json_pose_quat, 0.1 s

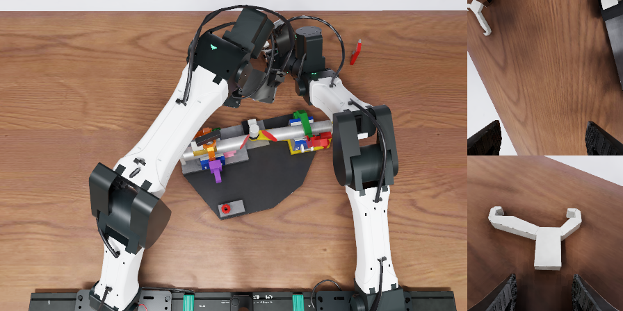R 643 -75 13, 70 46 -55, 54 -84 -1, 39. L 446 39 199, 43 5 -90, -89 21 -41, 59. Camera 41 24 908, 32 0 -95, 0 -100 0
{"right": {"position": [0.643, -0.075, 0.013], "rotation": [0.140, -0.845, -0.244, -0.456], "gripper": 0.039}, "left": {"position": [0.446, 0.039, 0.199], "rotation": [0.187, -0.619, 0.754, -0.118], "gripper": 0.059}}

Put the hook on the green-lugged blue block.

{"right": {"position": [0.655, -0.069, 0.020], "rotation": [0.138, -0.840, -0.240, -0.466], "gripper": 0.040}, "left": {"rotation": [0.187, -0.619, 0.754, -0.117], "gripper": 0.060}}
